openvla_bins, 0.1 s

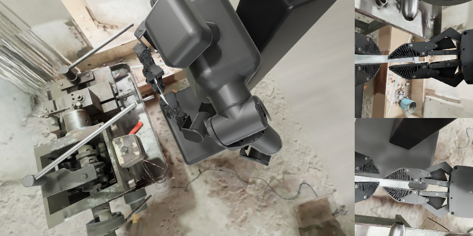R -95 -143 1100, 29 61 74, -81 57 -15, 14. L -75 -105 1106, -41 -51 76, 87 -47 16, 16. Camera 1164, 0 -24 -97

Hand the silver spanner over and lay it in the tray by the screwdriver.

128 128 128 128 128 128 0 128 128 128 128 128 128 0
